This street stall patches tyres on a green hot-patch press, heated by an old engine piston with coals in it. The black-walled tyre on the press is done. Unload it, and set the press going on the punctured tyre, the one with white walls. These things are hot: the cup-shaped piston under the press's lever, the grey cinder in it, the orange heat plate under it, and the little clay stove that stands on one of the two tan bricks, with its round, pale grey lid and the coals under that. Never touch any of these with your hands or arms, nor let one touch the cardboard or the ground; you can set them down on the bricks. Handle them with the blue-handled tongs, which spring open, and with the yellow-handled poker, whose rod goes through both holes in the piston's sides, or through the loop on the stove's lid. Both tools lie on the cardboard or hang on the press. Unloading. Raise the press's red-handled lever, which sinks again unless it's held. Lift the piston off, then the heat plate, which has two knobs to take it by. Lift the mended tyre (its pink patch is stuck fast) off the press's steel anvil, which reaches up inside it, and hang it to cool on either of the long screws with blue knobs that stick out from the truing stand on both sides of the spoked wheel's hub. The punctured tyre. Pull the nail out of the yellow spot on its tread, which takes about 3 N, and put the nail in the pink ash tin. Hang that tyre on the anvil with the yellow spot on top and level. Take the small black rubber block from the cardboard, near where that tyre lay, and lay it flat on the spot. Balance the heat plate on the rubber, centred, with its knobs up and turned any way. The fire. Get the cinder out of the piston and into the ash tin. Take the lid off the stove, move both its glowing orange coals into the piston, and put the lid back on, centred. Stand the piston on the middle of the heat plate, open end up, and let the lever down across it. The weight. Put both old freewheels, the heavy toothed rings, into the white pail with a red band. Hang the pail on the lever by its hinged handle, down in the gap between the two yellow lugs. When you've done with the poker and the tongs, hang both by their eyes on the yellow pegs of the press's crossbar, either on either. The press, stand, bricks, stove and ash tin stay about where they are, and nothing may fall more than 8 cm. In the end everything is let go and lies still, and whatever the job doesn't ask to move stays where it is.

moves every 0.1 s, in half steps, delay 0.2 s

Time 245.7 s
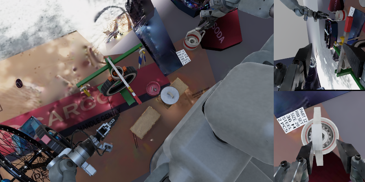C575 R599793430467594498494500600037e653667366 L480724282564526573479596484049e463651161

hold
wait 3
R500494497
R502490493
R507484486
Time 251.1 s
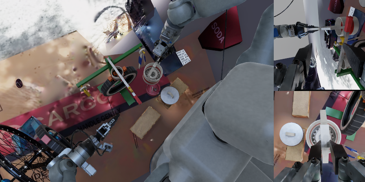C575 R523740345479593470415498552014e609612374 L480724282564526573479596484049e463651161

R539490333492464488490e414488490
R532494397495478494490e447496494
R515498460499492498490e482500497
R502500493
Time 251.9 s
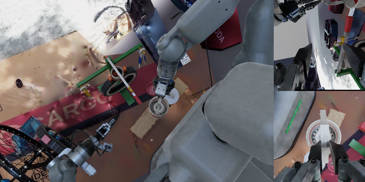C575 R528736304496592461404507526014e587607372 L480724282564526573479596484049e463651161

R490502501498504501490e497504503
R463504503497518503490e490506504
R428506512498534504490e479508503
R405512528502546506490e469510504
R395516541505552506490e464514505
R403520553505554503490e461516505
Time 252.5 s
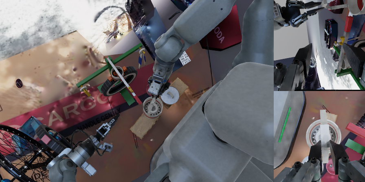C575 R518737305487591462410506543014e584609372 L480724282564526573479596484049e463651161

R418524558507550499490e463516503
R438526560510544496490e466516503
R456520550509532498490e473514502
R475512530504518499490e484508500
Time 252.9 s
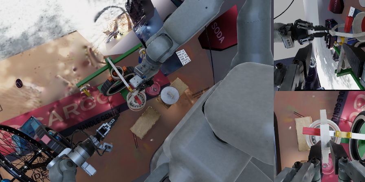C575 R500742316474593474433502574014e577611373 L480724282564526573479596484049e463651161

R489504512502508499490e493504501
R495500504
R497498503
R495498504
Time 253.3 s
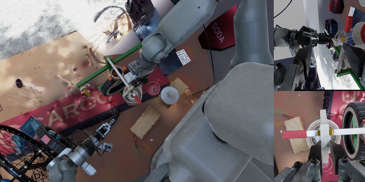C575 R496744321473594480443501582014e574613373 L480724282564526573479596484049e463651161

R495498504
R495498504
R495498504
R495498504
R497498503
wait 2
R497504500
R497510500
R497516500e473482478
R499516498e469476474
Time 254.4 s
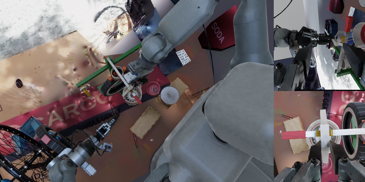C575 R495745321472594480443501582014e573613373 L480724282564526573479596484049e463651161

R501514504
R500510506
R500510500
R503512500e482490486
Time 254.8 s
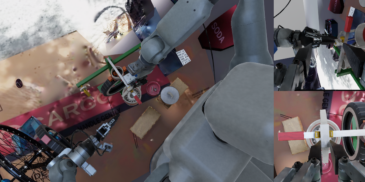C575 R495747321472594480443500582014e569611370 L480724282564526573479596484049e463651161

R503514500e481488485
R503512503
R501508504
R501506502
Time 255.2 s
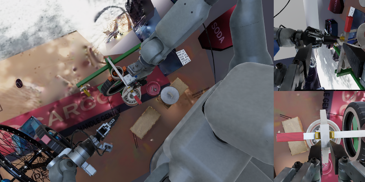C575 R494749321472594480443500582014e566610368 L480724282564526573479596484049e463651161

R503504500
R503504500
hold
hold
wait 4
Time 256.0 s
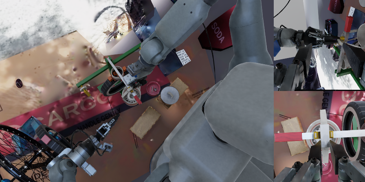C575 R494750321472594480443500582014e566610368 L480724282564526573479596484049e463651161

R503502500500500500521
R503502500500500500521
R503502500500500500518
R503502500502500499506
R504502499
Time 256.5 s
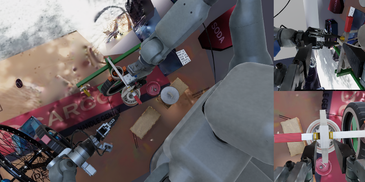C575 R494749321471594480443500582031e566610368 L480724282564526573479596484049e463651161

R504502499
R504500499
R504500499
R510484502
R515468505
R519446510
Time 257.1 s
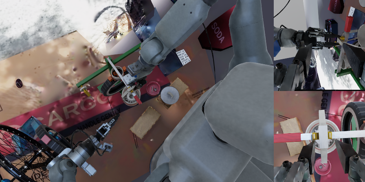C575 R494749322472594481443500582034e567609368 L480724282564526573479596484049e463651161

R523432514
R515454511e538460477
R507486505e510478484
R508502501
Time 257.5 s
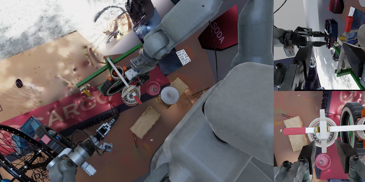C575 R497739324471594480443500582034e575604366 L480724282564526573479596484049e463651161

R507502499
R506502498
R506502498
R506502498
R506502498
R506502498
R504502499
hold
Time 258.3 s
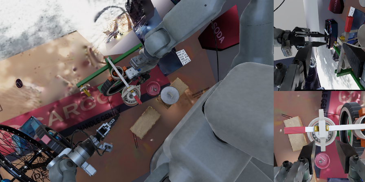C575 R497738324472594481443500582034e576601365 L480724282564526573479596484049e463651161

hold
hold
hold
hold
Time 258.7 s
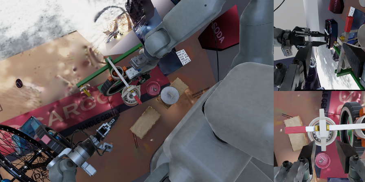C575 R497738324472594481443500582034e576601365 L480724282564526573479596484049e463651161

hold
hold
hold
hold
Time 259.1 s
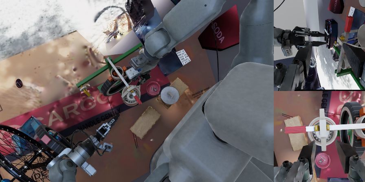C575 R498738324472594481443500582034e576601365 L480724282564526573479596484049e463651161

hold
hold
hold
hold
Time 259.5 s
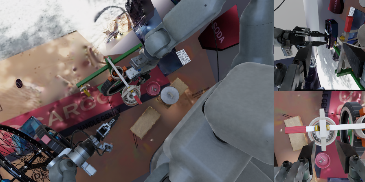C575 R498738324472594481443500582034e576601365 L480724282564526573479596484049e463651161

done
